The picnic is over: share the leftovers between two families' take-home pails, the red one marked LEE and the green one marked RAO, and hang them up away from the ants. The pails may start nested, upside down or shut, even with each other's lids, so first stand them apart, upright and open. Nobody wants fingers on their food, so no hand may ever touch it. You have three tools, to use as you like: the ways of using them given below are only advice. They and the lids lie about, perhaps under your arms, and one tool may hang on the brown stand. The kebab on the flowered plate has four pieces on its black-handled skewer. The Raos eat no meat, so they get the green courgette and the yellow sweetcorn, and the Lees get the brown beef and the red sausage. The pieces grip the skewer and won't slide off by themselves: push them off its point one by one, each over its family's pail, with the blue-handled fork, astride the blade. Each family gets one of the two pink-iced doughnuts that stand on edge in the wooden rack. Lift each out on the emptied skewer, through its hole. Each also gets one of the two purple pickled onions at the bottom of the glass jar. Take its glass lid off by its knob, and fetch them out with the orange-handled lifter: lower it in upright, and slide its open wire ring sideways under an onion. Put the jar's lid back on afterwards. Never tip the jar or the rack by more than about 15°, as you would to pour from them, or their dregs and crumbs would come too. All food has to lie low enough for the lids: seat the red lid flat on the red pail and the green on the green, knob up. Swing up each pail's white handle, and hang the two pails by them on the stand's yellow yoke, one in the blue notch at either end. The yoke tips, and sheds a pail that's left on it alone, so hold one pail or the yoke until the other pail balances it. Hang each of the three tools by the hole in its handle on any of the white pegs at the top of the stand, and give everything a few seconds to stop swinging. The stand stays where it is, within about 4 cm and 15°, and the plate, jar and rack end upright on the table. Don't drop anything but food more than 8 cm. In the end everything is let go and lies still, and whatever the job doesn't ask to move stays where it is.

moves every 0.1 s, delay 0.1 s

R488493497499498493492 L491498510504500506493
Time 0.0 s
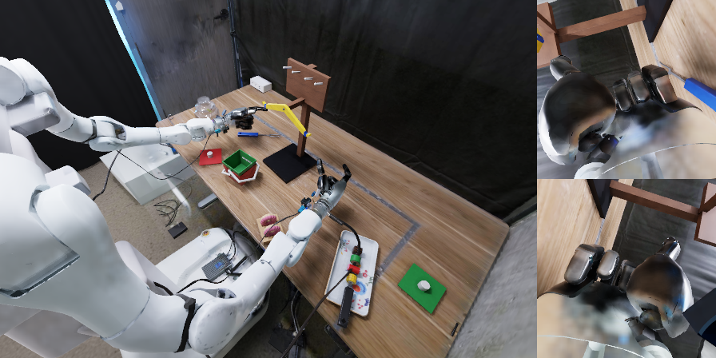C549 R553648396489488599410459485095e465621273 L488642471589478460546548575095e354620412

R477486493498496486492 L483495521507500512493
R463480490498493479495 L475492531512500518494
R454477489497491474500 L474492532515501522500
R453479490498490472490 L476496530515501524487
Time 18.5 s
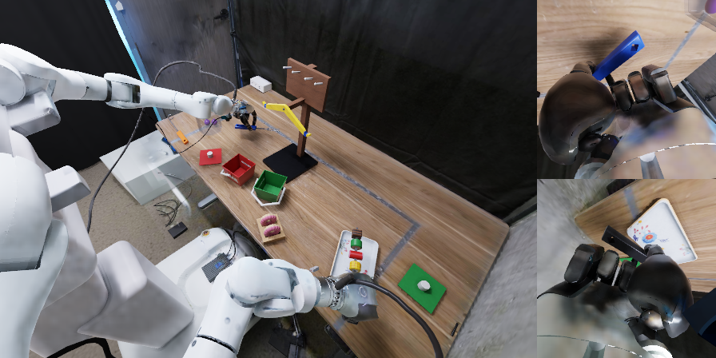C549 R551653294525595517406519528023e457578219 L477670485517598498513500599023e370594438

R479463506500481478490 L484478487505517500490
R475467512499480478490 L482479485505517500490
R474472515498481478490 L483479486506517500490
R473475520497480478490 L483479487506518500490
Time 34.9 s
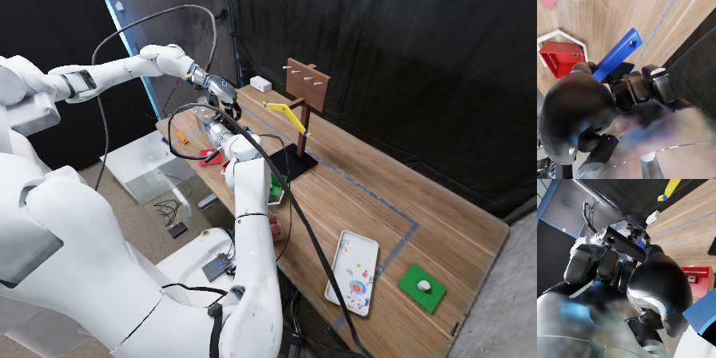C549 R467615412527523594596503472023e486601264 L460633447507599492597495523023e336589436

L500500497
hold
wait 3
L501500495
L502500489
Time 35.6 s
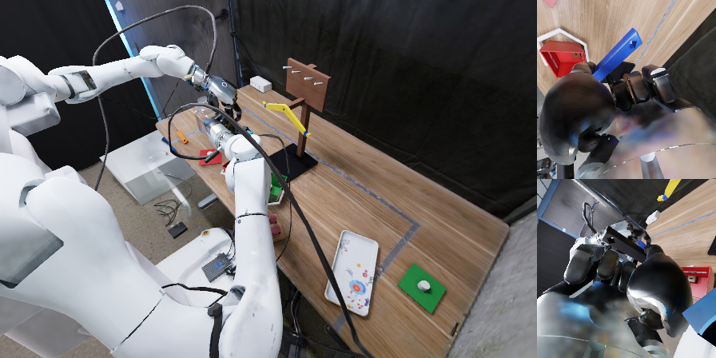C549 R467615412527523594596503472023e487601264 L460633446507599492597495523023e336589436

L504500482
L504500479
L505500476
L505500475
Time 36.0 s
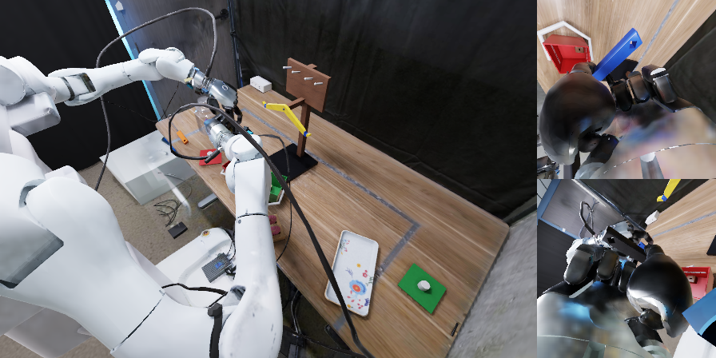C549 R468615412527523594596502472023e487601264 L461633439507599492597495523023e335591435

L503508483503500501490
L501517493505500502490
L499525496503501501490
L499529497
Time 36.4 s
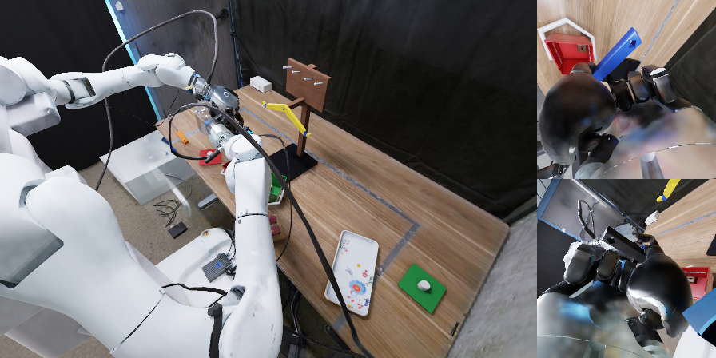C549 R468615412527523593596502472023e487601264 L463637435506600498597495523023e335593434

L499532497
L499532498
L499532498
L498532498
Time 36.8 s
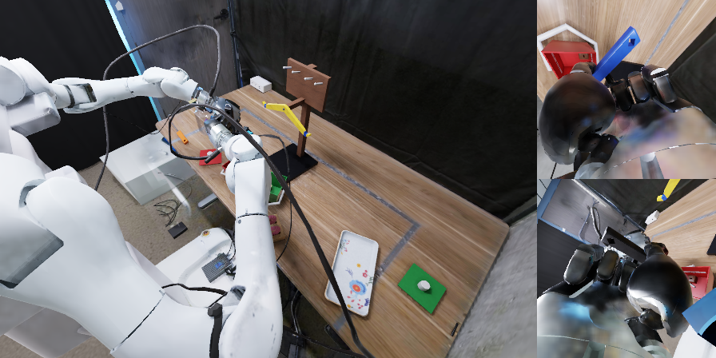C549 R468616412527523594596502472023e487601264 L463649435506600498597494523023e335597431

L498532498
L499532498
L499520498
L498508498
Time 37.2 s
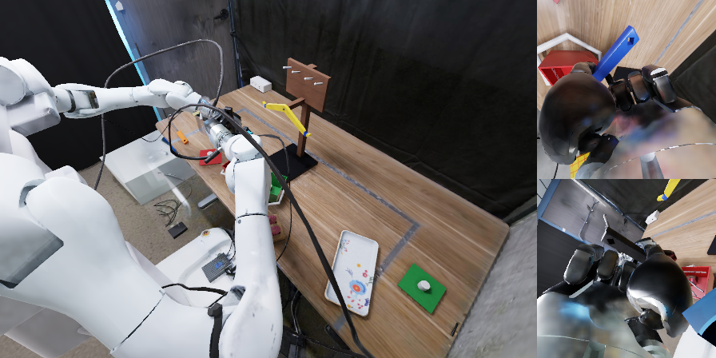C549 R468615412527523594596502472023e487601264 L462660434506600498597495523023e335600429

hold
hold
hold
hold
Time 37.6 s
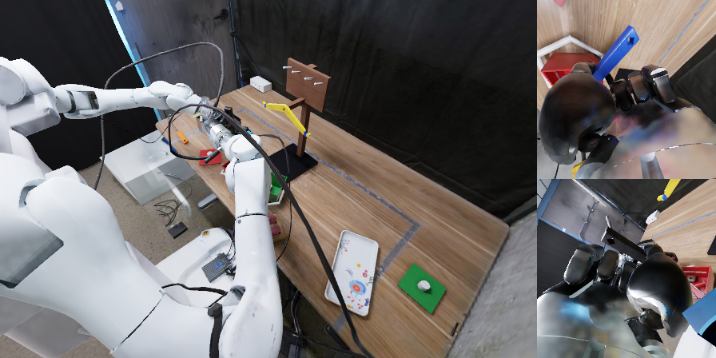C549 R468615412527523594596502472023e487600263 L462661434506600498597495522023e336600429

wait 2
R504496496 L503486505
R508492492501500498490 L506472510501500499490
R509492491 L507469514503500498490
R514495485502500498490 L513471507504500497490
R519497478503500497490 L519472501505500497490
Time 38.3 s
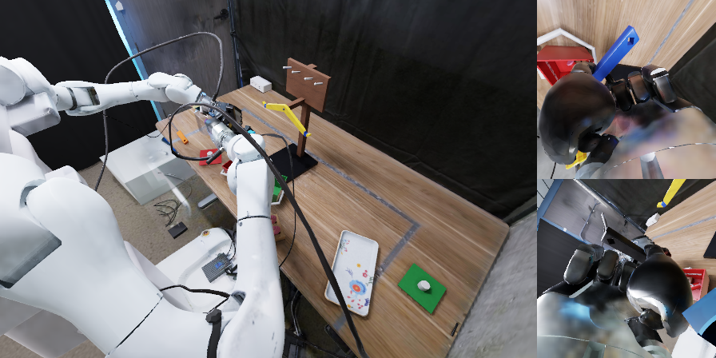C549 R470612409527521594596501473022e487598260 L464652437507600499597493523023e337598431

R523499476502501496490 L522471497505500496490
R523501475502501496490 L522470495505501495490
R524501474503501496490 L522470494505501495490
R524503474503501496490 L521471494505500496490
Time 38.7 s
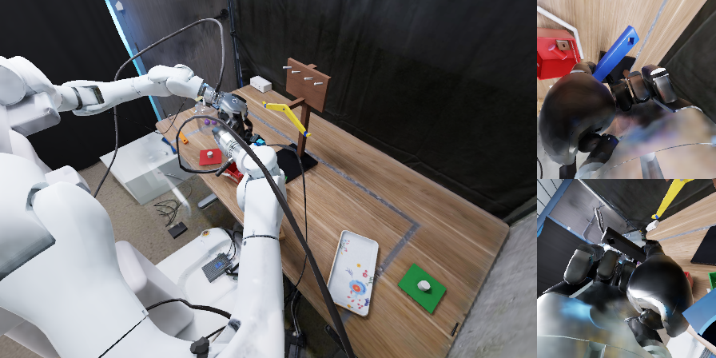C549 R478611399528515595596497472022e485591249 L472641437513599506597486522023e341599432

R524504474503501496490 L520471492504500496490
R524505474503500496490 L520469489504501496490
R523506475502500497490 L519470488505501496490
R521508478502501497490e488500487 L516473482505500496490
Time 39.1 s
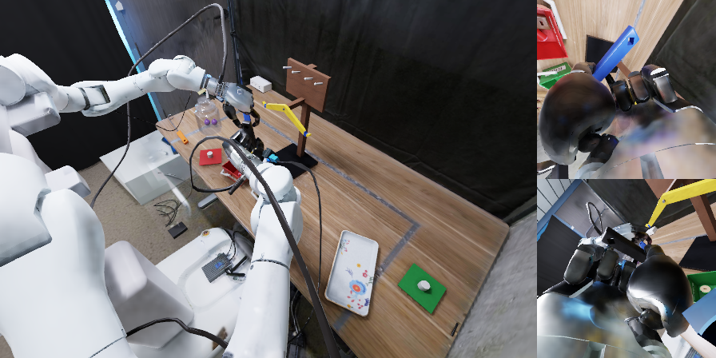C549 R487612389528509596596493472022e482583241 L480629434518598512596480521023e347600433

R517509481502501497490e486508490 L513477477503500497490
R515509484 L511480476502501497490
R511506490501501499490 L508486485502501498490
R506503496 L505495485
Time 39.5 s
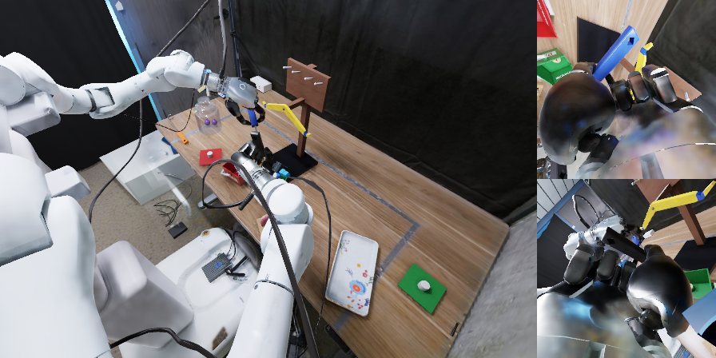C549 R493615382529505596595491472022e478583237 L485621426522596516595475520023e353602432

R502502498 L504500485
L503501484
Re497507500 L502500490
Re496507500 L502500492
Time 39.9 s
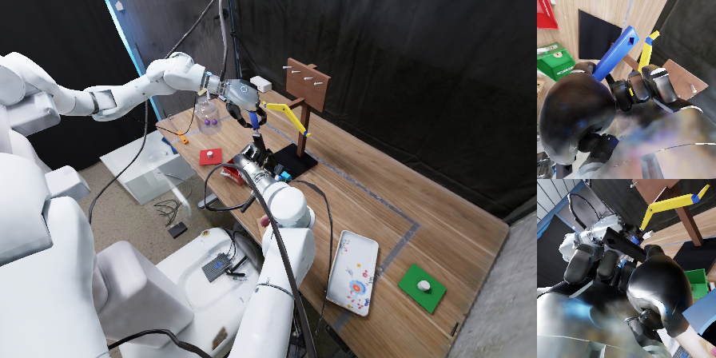C549 R494615381529505596595491471022e478584236 L487620421523596517595474519023e355604431

L502500493
L502500492
L502500492
L502500492
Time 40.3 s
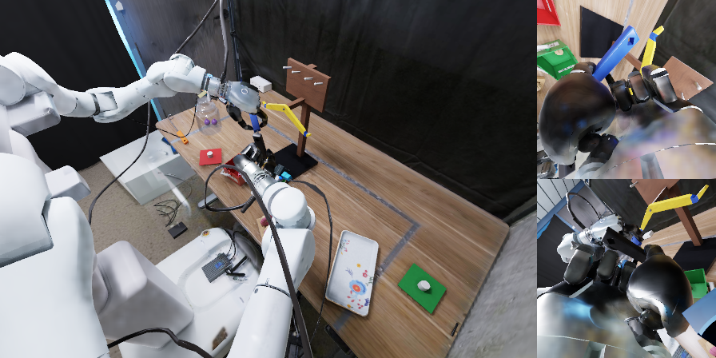C549 R494615381529505595595491471022e477585236 L487621419523596517595474519023e356605431

L501500492
L501500495
L500500498
hold
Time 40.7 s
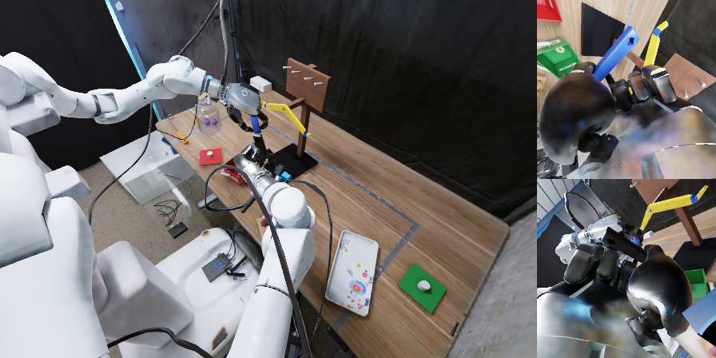C549 R494615381529505595595491471022e477585236 L488621417523596517595474519023e357606430

hold
L502500494
L503501489501500500490
L504502481
L505502478
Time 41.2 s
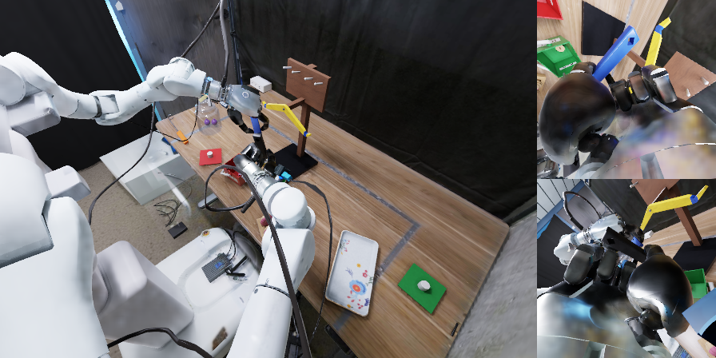C549 R494615381529505595595491471022e477585236 L488621414523596518595474519023e358607429

L505502476
L505503476
L504509485503499501490
L503514495506499501490
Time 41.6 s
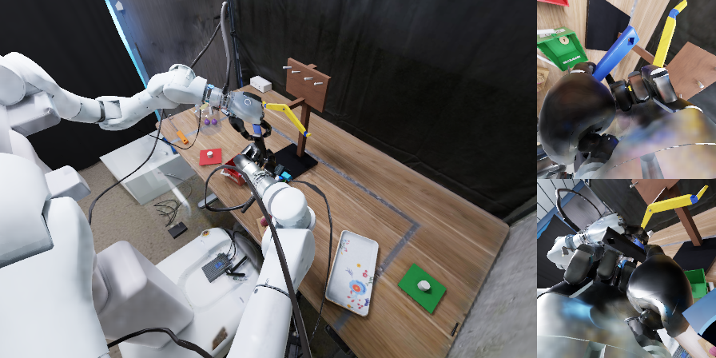C549 R494615381529505595595490471022e477585236 L490623406522596519595474520023e362610426

L503521500504500501490
L504526502
L503529504
L503529505
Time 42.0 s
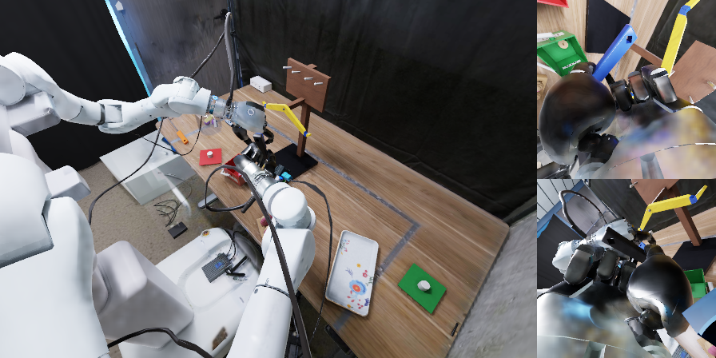C549 R494616381530505595595490471022e477585236 L492630406522595523594473519023e362612424

L503529505
L503529504
L502529504
L502529504
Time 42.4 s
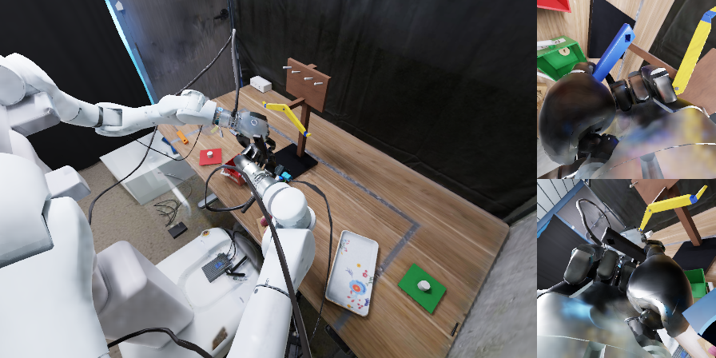C549 R494616381529505595595490471022e477585236 L494641408522595524594473519023e360614422

L503529504
L503529503
L503529503
L503529503
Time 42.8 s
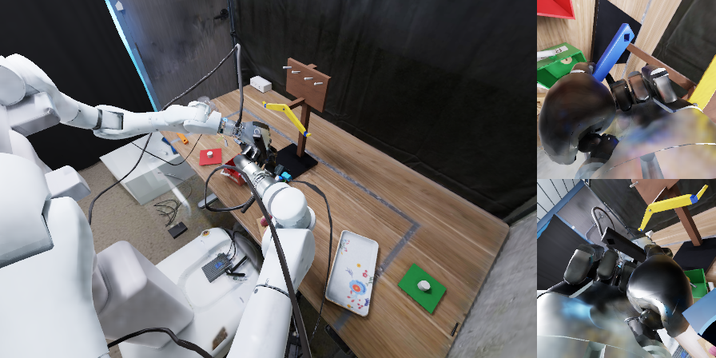C549 R494615381529505595595490471022e477585236 L496651410522595524594473519023e359615420

L501518502
L499508501
hold
hold
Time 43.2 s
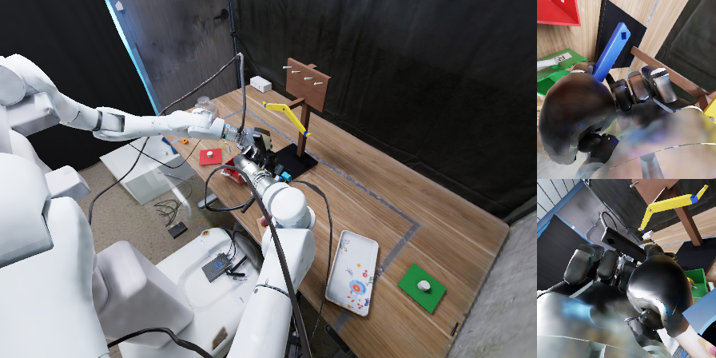C549 R494615381529505595595490471022e477585236 L496657411521595523595474519023e359616419

hold
L500497499503499501490
L500493498507498502490
L500490496509499501490
L500490495509499501490
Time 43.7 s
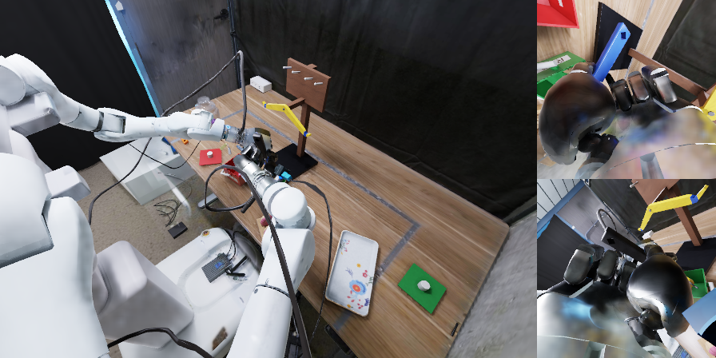C549 R494615381529505595595490471022e477585236 L496656411519593531595474519023e361617418

L499491495508498502490
L499490495508498502490
L500489496508499501490
L500490496508499501490
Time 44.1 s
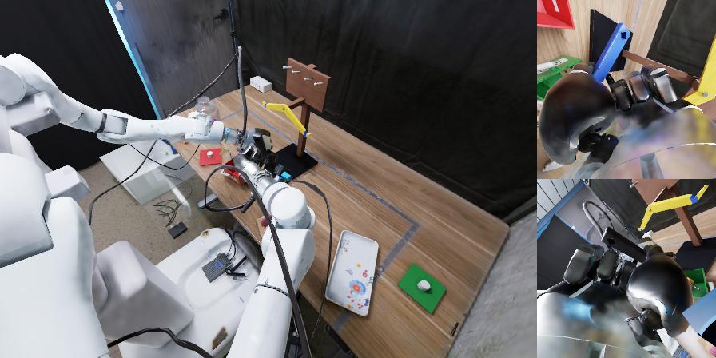C549 R494615381529505595595490471022e477585236 L495652410516588544595474518023e365617417

L499490496509499502490
L499491495509499502490
L501500497505499501490
L502509499
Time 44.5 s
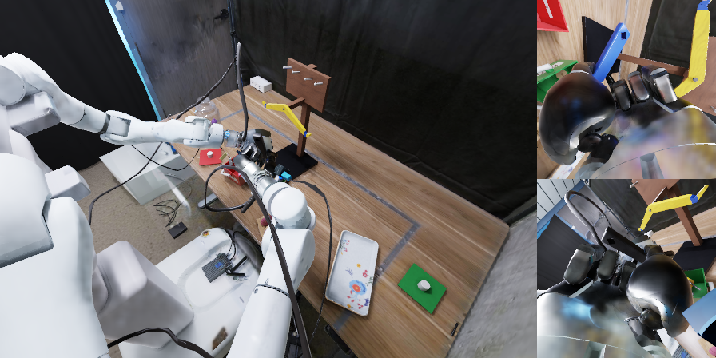C549 R494615381529505595595490471022e477585236 L495649409513583554595474517023e367618415

L502511502
L501507502
L500506501
L501507501
